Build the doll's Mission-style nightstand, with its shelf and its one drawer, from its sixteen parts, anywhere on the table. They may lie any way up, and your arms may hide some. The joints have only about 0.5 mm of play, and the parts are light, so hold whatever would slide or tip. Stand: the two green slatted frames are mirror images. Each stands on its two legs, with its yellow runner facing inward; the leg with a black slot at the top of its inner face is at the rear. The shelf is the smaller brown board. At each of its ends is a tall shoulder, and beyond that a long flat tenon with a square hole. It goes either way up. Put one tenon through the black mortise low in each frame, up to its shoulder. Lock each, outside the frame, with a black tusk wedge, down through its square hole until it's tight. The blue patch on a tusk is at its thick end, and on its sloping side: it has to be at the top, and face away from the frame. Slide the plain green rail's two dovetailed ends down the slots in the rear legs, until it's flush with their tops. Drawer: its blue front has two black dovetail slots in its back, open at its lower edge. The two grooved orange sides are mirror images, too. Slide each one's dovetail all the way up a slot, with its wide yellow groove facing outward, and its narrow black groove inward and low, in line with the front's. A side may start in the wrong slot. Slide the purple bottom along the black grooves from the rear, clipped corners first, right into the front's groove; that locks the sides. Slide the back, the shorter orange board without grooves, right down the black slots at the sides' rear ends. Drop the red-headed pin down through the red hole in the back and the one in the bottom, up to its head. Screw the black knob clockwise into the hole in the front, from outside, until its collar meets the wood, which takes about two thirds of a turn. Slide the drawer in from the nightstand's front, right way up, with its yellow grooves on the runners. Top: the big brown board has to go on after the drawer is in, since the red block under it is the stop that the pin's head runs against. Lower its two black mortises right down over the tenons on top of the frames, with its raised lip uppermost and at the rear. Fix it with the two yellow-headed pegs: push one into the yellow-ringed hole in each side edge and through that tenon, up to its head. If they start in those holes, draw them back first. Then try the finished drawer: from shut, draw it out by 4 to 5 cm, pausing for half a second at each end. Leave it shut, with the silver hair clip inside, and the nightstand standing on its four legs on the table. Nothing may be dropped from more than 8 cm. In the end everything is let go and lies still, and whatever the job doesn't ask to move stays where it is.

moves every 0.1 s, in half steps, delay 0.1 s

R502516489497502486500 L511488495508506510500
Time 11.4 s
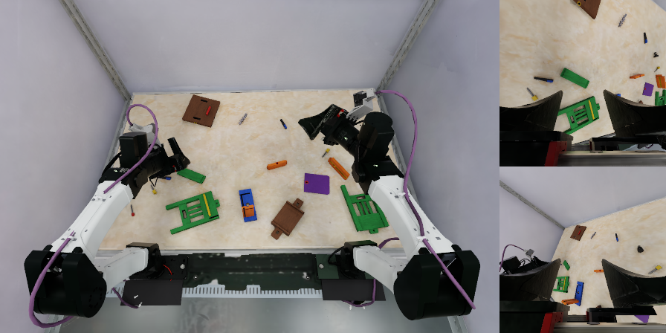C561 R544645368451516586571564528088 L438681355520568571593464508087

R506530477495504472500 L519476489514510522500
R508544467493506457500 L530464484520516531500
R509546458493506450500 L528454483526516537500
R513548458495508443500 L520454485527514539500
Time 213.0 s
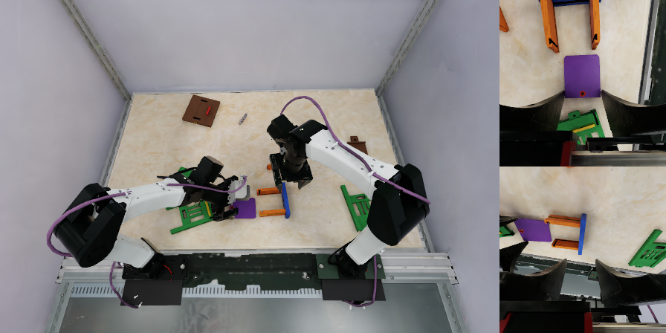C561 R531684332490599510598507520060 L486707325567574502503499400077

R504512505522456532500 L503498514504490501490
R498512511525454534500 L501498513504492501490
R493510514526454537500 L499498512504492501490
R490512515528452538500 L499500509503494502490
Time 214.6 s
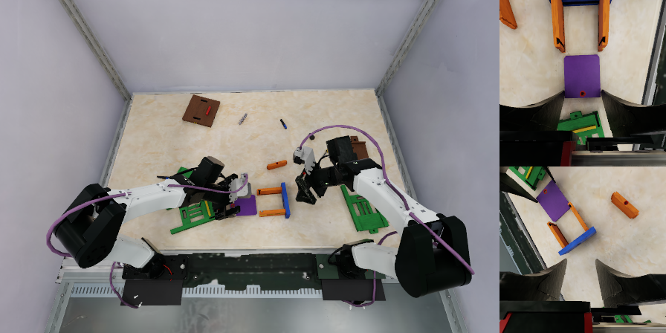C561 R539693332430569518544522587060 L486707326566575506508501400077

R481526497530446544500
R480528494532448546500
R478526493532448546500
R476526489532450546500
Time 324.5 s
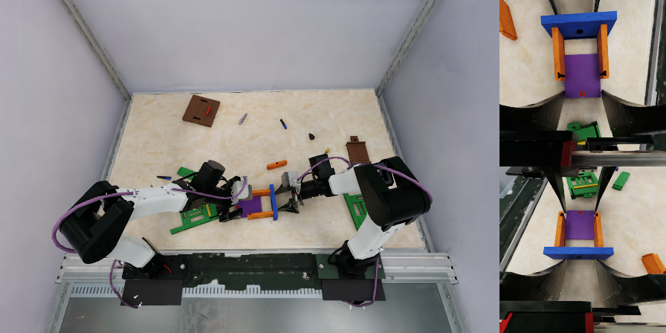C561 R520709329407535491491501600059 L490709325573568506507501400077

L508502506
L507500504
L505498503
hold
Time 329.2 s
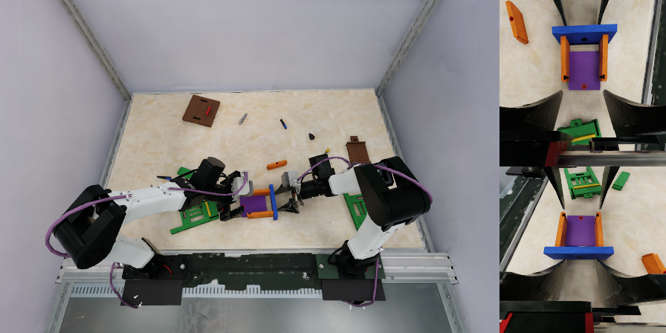C561 R520709329407535491491501600059 L491705327573568508509502400087

L496500492
L497498493
L499496497
hold
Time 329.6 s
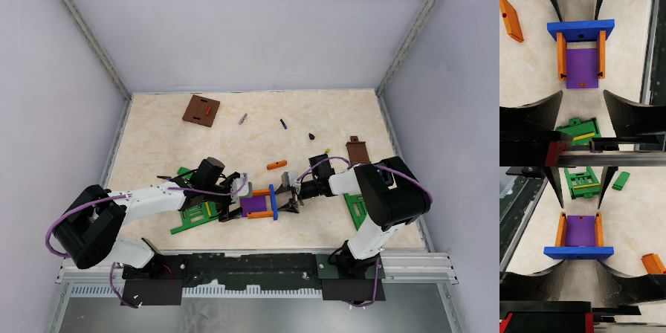C561 R520709329407535491491501600059 L490705326572569506507501400087

hold
hold
hold
L499500502502498487460
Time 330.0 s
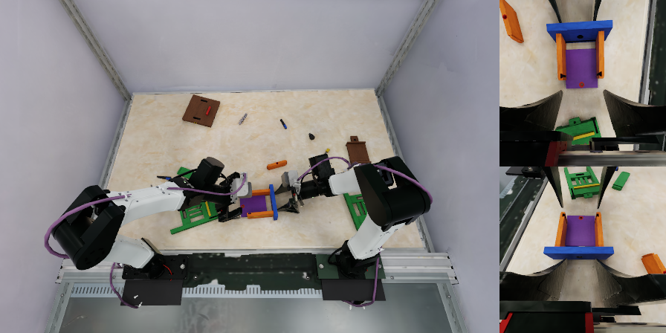C561 R520709329407535491491501600059 L490705325573568506507501400087

L494500501502500472460
L493508500503500459460
L493514496504502455487
L507506497506504463491
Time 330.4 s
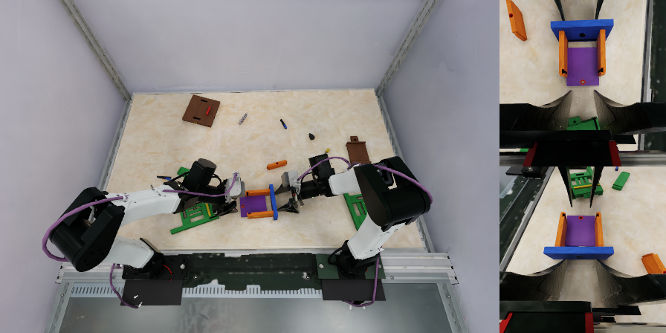C561 R520709329407535491491501600059 L487707325580559507509500400037

L514500500507504464500
L515502503506504466500
L507510497503502471500
L505516496501500474500
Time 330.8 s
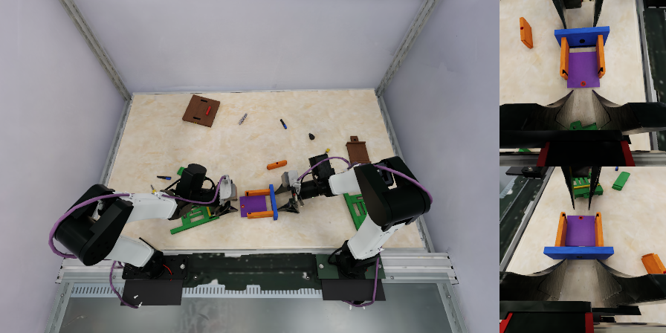C561 R520709329407535491491501600059 L488707326588547508508502400036

L509510497501500474500
L511508498501500477500
L507506497499500483500
L506498499501500488500
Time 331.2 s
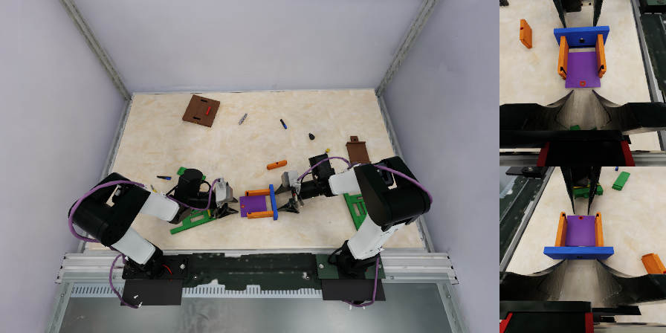C561 R520709329407535491491501600059 L489710326593537508507502400036

L502498497500500493500
L498504492
L497510491494498498500
L495512489493498500500
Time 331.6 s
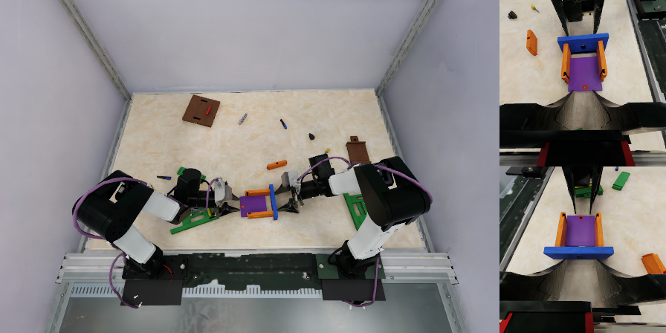C561 R520709329407535491491501600059 L490708327594534508507505400036

L495514489493498500500
L496510492
L498504496
hold
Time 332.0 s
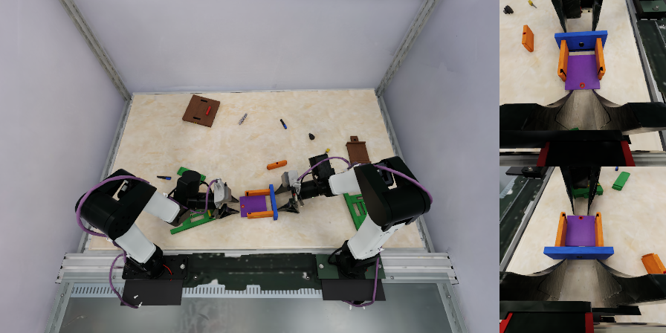C561 R520709329407535491491501600059 L489709326594534508507502400036

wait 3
R499500497 L503500499
R499500494502498501500 L506502499
R501500496 L508502498
R501500496 L510502499
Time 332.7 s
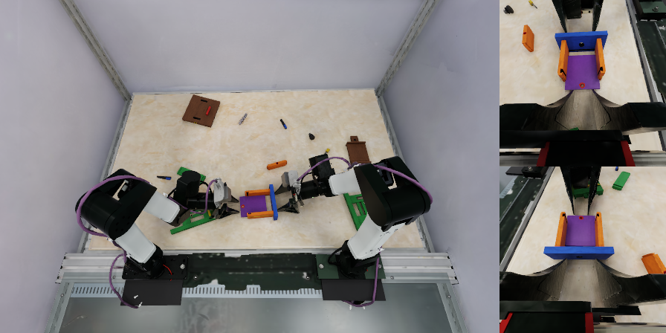C561 R520709329407535491491501600059 L489709326594533508508501400036

R495498497 L509504501
R491498496 L507502500
R488498497 L507502500
R486498496 L506502502
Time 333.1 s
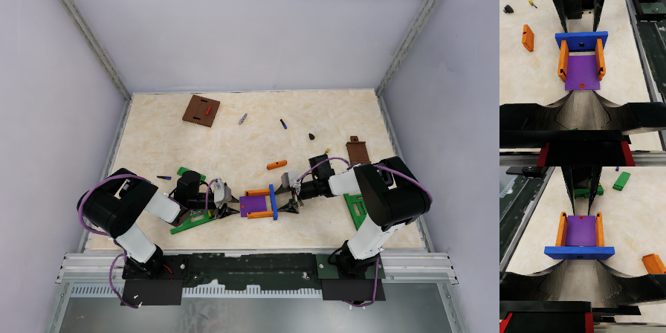C561 R520709329407535491491500600059 L489709326594533508508501400036

R485498497 L506502502
R485500497 L506502502
R488500499 L504502505
R494502501 L503500507
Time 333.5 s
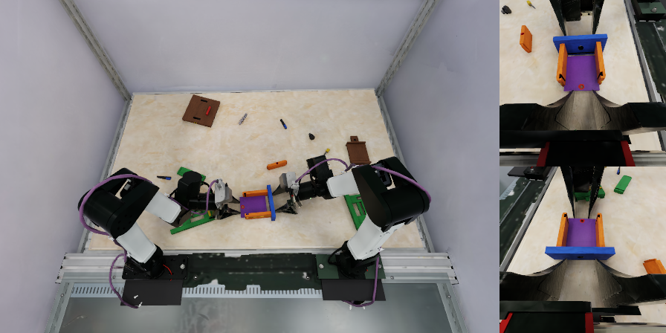C561 R518709328406534490489500599059 L490710325594533507507501400036

L500500507
L500498507
L501498506
L501500506
L501500506
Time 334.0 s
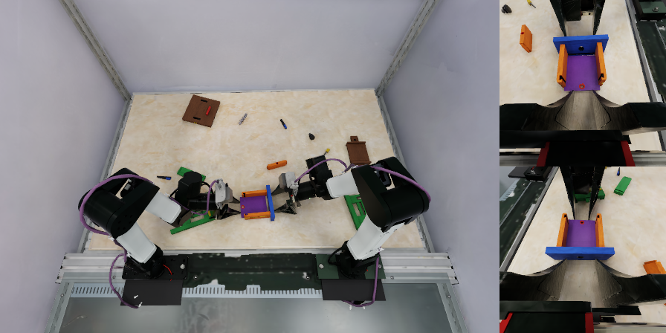C561 R517708328406533490490500599059 L490710325594534508508501400036

L501498506
hold
hold
hold
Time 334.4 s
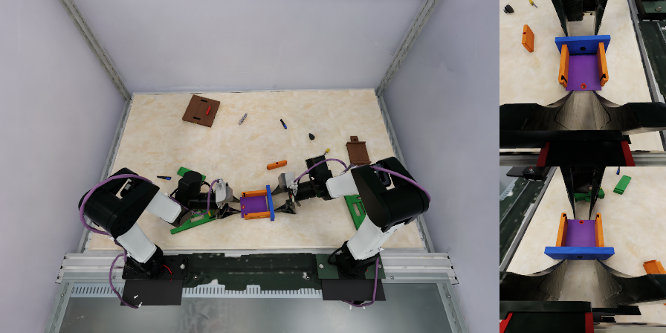C561 R517709328406534491490500600059 L490710326594534509509502400036

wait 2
R499500497 L501500496
L504500493
R498500496 L503500495
R494498498 L503500495
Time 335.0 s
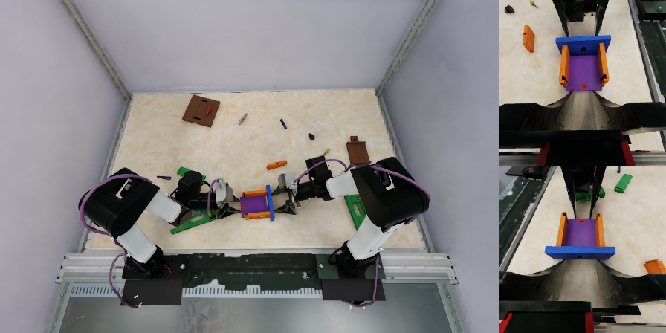C561 R517709328407534491490500600059 L490710326594534508508502400036

R490498501
R488498499
R487496501
R487498501
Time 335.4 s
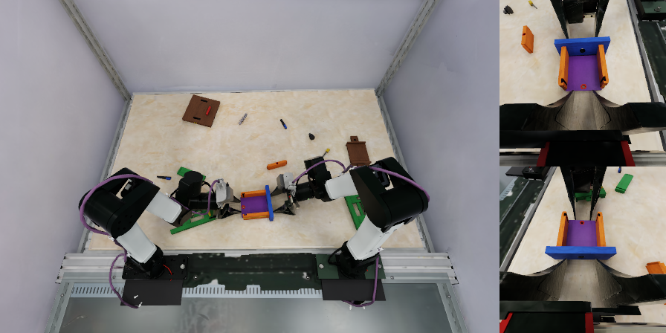C561 R516709327407535491490500600059 L490710326594534508508502400036

R487498501
R487498501
R490498501
R490496501
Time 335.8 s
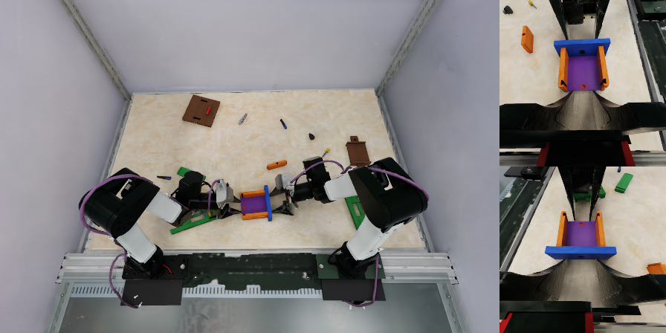C561 R515709327407535491491501600059 L490710326594534508508502400036

R490496501
R490496501
R490496501
R490496501
R492496502
R492496502
R492496502
R492496502
R492496502
R492496502
R492496502
R498496503 L491500499
R504496505502498501500 L483500501
R508496506 L469480499
R511498505 L463464494
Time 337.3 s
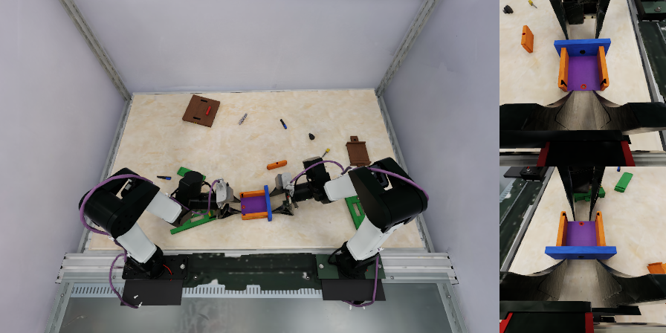C561 R515709327407535492491501600059 L490710326593534509509501400036

R514498504500500500500 L461452490
R512496503 L471466483
R515486503 L480496477495508504500
R519478503 L484512477492506504500
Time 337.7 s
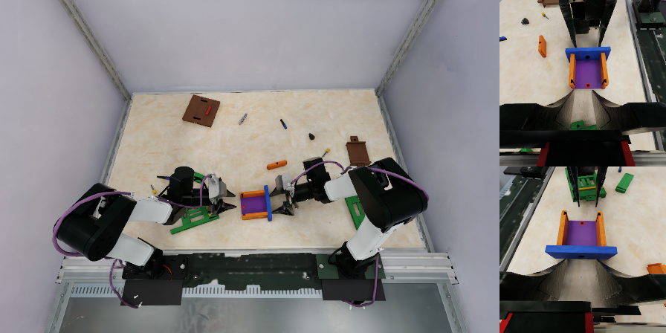C561 R515710327407535491490500600059 L486702328594532512511504401036

R522472503 L488512482495506504500
R521468504 L492504487
R516466508 L492502490
R515466510 L493500493
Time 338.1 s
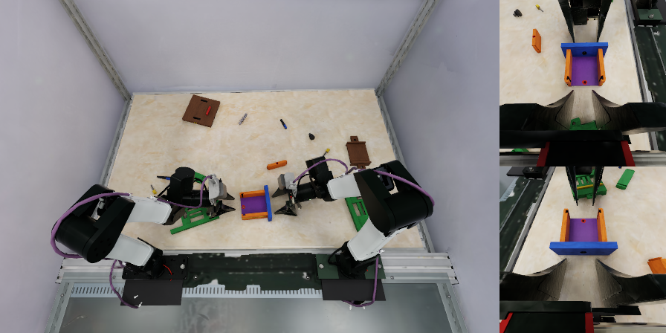C561 R518708327408537491492503600059 L486704326593535509510501400036

R512464511504498505500 L494498494
R513462509503498507500 L496496495
R509466508503498507500 L499498494
R504470508504498508500 L498500496
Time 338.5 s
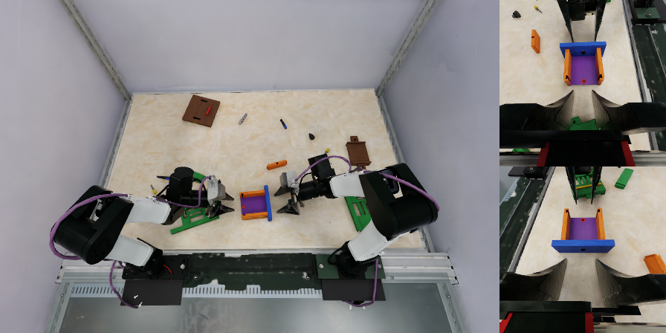C561 R520706327408538491492503600059 L485703325594534508508502400036

R501472506504498508500 L498504499
R500474507504498508500 L498504499
R500474507504498508500 L498504499
R500476507504498508500 L499504497
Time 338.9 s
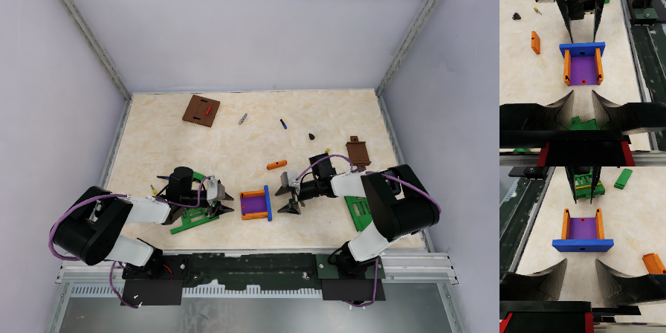C561 R520706327408538491492503600059 L485703325594534508508502400036

R500476507504498508500 L499504497
R497480508503498507500
R498488503
hold
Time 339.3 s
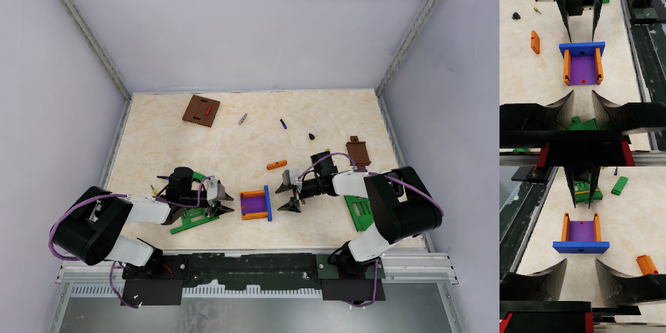C561 R520703328407536492491501600059 L485703325594534508508502400036

hold
hold
R500504500
hold
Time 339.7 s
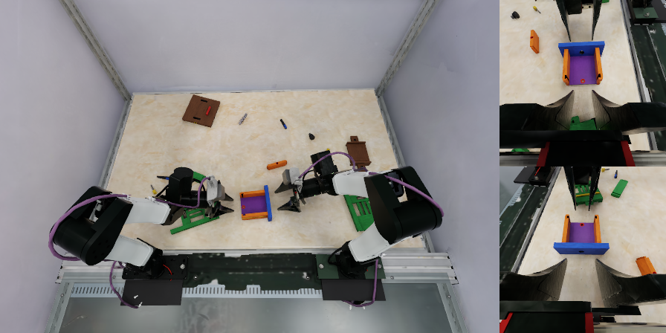C561 R520703328407535491491501600059 L485703325594534508507502400036

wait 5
R503490492504500501500 L502480504500498500492
R506476484509500501500 L507460504499498502492
R510464468517500504500 L519438518498496506494
R513460451523500506500 L533420534498494511500
R513476451517500504500 L533436534495496511500
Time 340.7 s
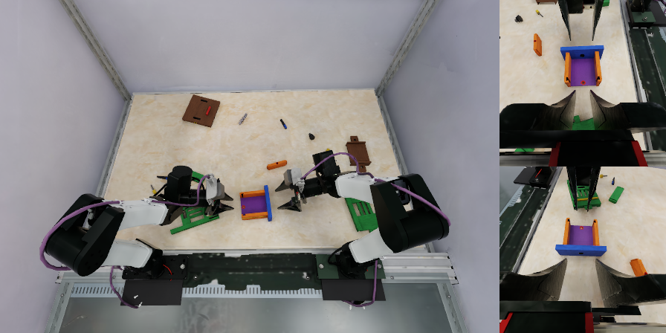C561 R521697326406533494491492599059 L487696327594534509508504400029

R510494468509500501500 L535454538491492518500
R504506486 L535472538487488523500
R502512489 L537476534488490521500
R503512488 L545476547489488524500
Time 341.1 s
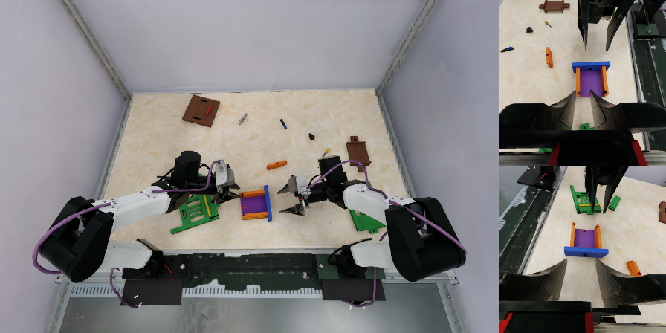C561 R521695323405532496491487599059 L494688333591539510509504401029

R502512489 L546484553488486525500
R503512492 L543488548489488524500
R502508497 L548488551491488525500
R501504498 L546492553492486526500
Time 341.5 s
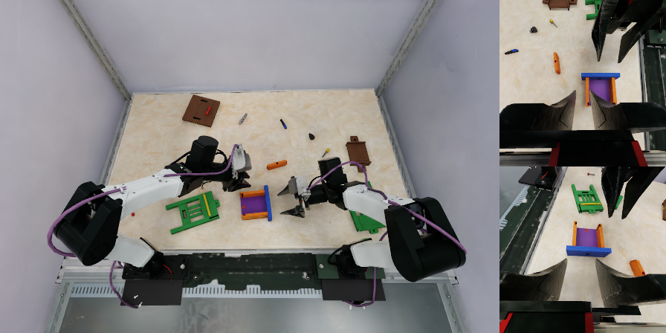C561 R522696322406533495491489599059 L500686340587547512512502401029

L544494546492488523500
L548496551493486524500
L548500551492486526500
L543498548494488523500
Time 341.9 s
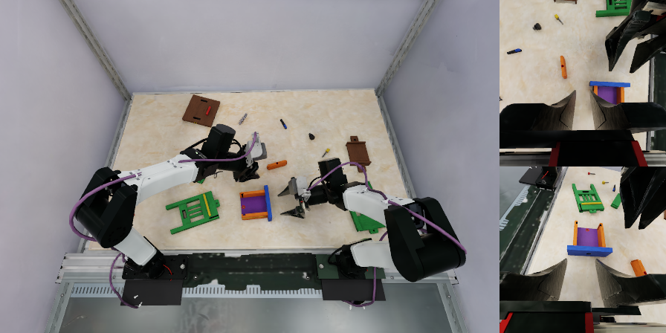C561 R522696321406533495491489599059 L508686348582556514516501401029

L547504548493488524500
L544512549494488527500
L540508544494488523500
L543518543494490523500
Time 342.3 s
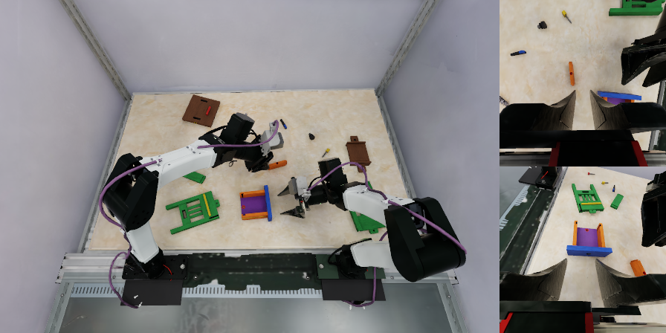C561 R522696322406533495491488599059 L518687358574565516520502402029

L536526536494488523500
L536522536496490521500
L530528530497492519500
L521528519497492515500
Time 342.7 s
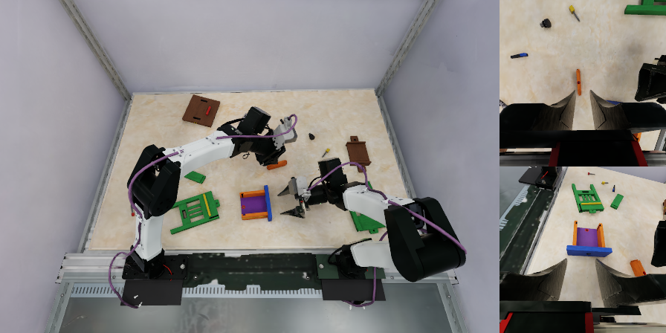C561 R522696322406533495491488599059 L524693364568572517523501403029

L516522516498494513500
L515518513499494509500
L515504510500496507500
L513502506
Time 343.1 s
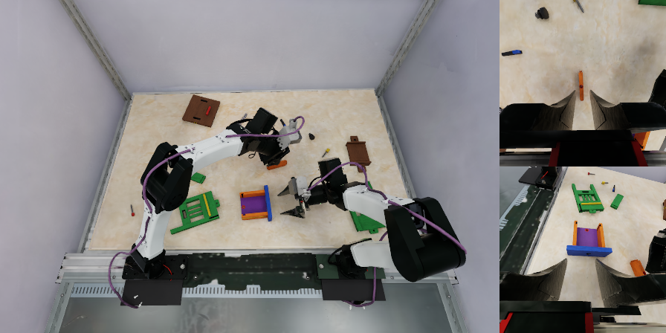C561 R522696322406533495491488599059 L525698366564575517525501403029

L511500505
L509502504
L512506503
L511508505
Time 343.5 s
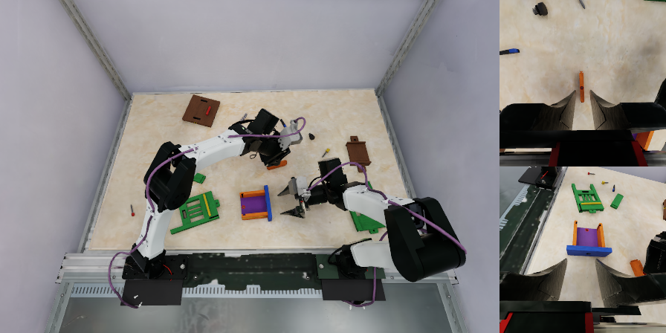C561 R522696322406533495491488599059 L525700366562576517526501403029

L513506506
L513500506
L513496506
L512494503
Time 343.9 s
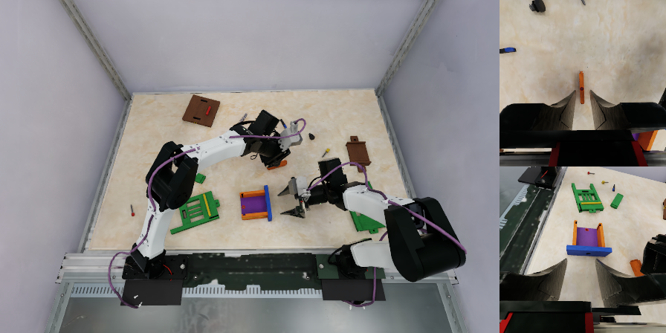C561 R522696322406533495491488599059 L525702366562576517526500403029

L512494503
L512494503
L511494502
L509492504
L506490506
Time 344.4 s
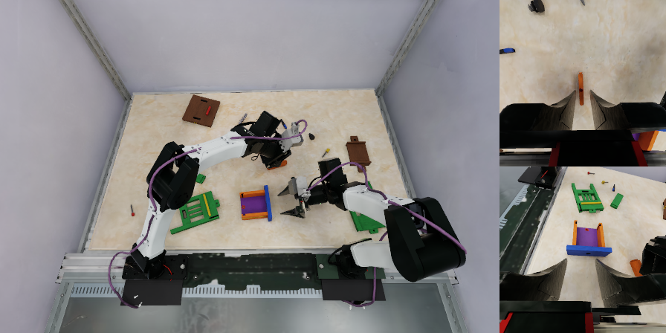C561 R522696322406533495491488599059 L526702366562577517526501403029

L504488508
L503492507
L501494503
hold
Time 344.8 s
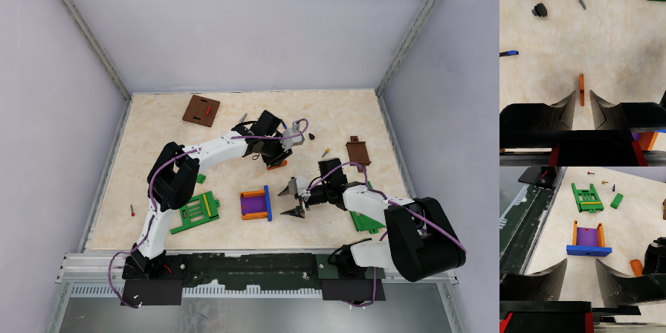C561 R522696322406533495491488599059 L527701367562576518526502404029

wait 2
L497512501
L496520502
L496526502
L494530498
L491536496
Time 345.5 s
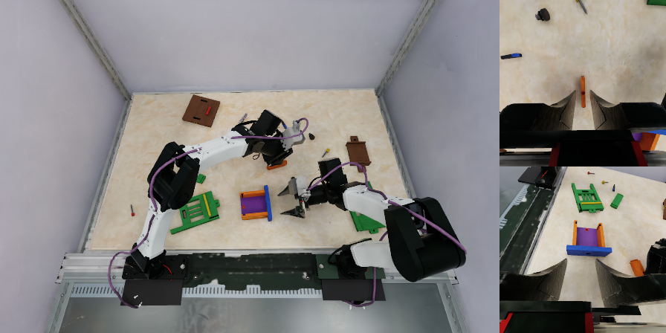C561 R522696322406533495491488599059 L528701368563575520526503404029

L487540494
L486544493497500505500
L483548493496500507500
L483546493496500507500
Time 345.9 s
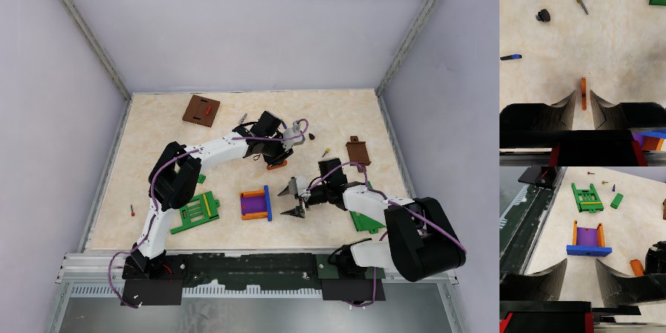C561 R522696322406533495491488599059 L528703368564574520526504404029

L483540493497500505500
L483534493497500505500
L483530493497500505500
L484524494
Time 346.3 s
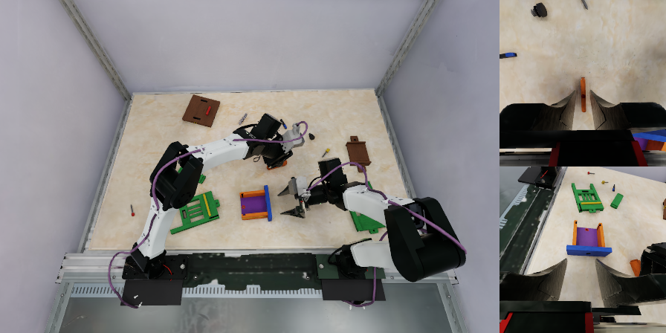C561 R522696322406533495491488599059 L528705368564575520526503404029

L484524494497500505500
L484526494497500505500
L484524494497500505500
L489518495
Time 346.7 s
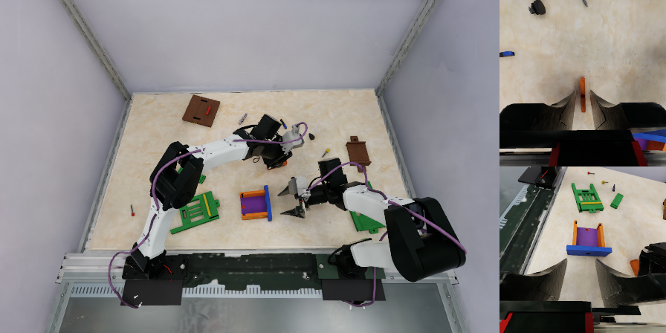C561 R522696322406533495491488599059 L528706367563575519526503404029

L494508498
hold
hold
hold
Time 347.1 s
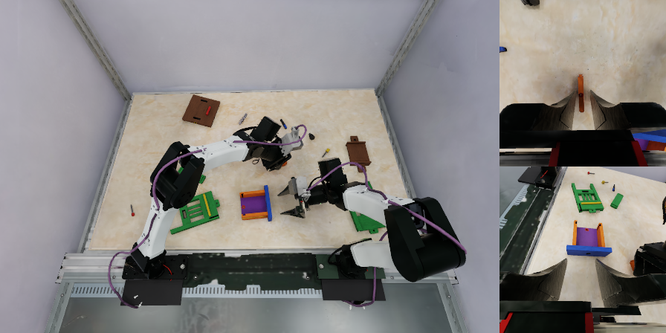C561 R522696322406533495491488599059 L527708367562576518526502404029

L499500502500500500472
L499498502500500500472
L499500502500500500482
L500500500500500500491
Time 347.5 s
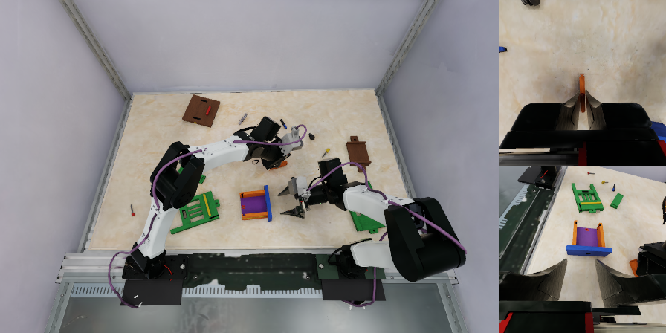C561 R522696322406533495491488599059 L527708367562576518526502404010

L500500500500500500491
L500498500500500500491
L500482500
L501464498
L501446498
L501430498
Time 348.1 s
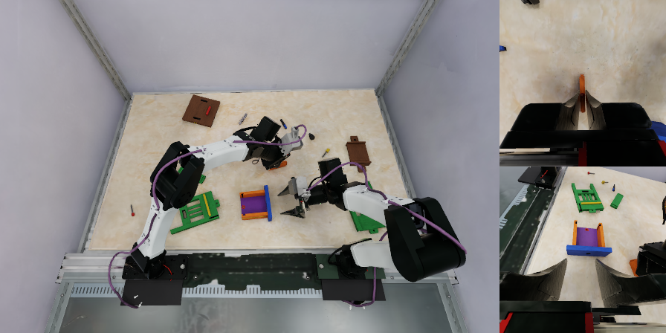C561 R522696322406533495491488599059 L526708366561577518526501404010

L504430501
L505436503
L504444501505502496491
L506446502505502496491
